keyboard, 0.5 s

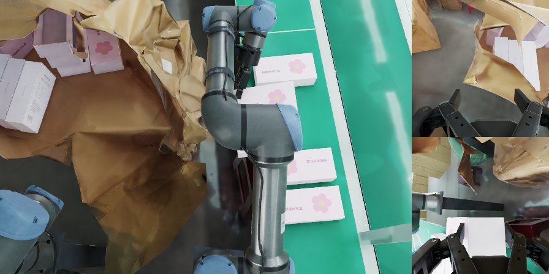R 44 1160 546, -30 58 -76, -4 79 61, 65. L -838 801 401, 2 87 49, 100 2 -7, 87. Camera 1228, -5 95 32, 100 6 0

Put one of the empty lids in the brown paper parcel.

R> r31 w1 x40
